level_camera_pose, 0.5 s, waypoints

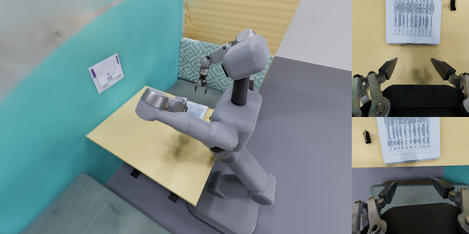R 228 894 1176, -7 98 -17, -91 1 41, 88. L 60 892 807, 15 92 35, 91 1 -41, 88. Camera 991, 0 72 70, 100 0 0
R557724544493598483409501541088 L515723452515592535591501459088

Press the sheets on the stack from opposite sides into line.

R557723544493598484409500541088 L515723451516593535591500459088
